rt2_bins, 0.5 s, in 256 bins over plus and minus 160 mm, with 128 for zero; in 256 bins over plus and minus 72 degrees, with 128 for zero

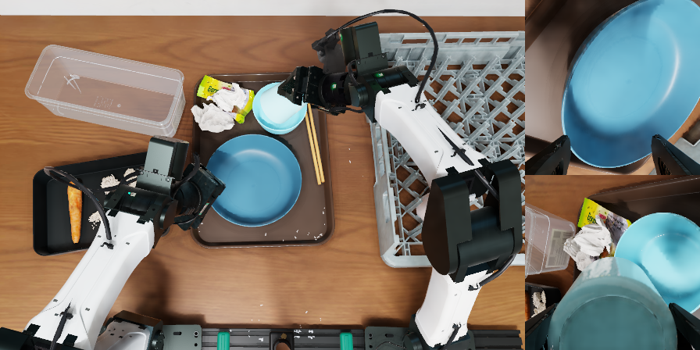R 463 -23 150, 32 64 -70, 11 -76 -64, 66. L 270 133 112, 34 -38 -86, 65 -56 51, 49. Camera 28 34 907, 33 1 -94, 1 -100 -1

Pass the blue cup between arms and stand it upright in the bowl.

0 92 115 141 178 156 116 187 179 97 174 70 106 124 24
